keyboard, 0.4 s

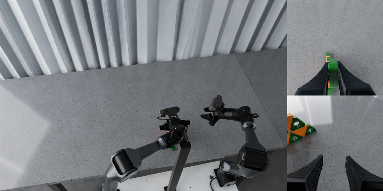R 321 1068 683, -66 62 42, 51 -5 86, 40. L 140 1037 616, -5 71 70, 98 -9 17, 13. Camera 1206, 0 80 60, 100 0 0

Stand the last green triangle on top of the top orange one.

R> d11 w4 L> f5 x13
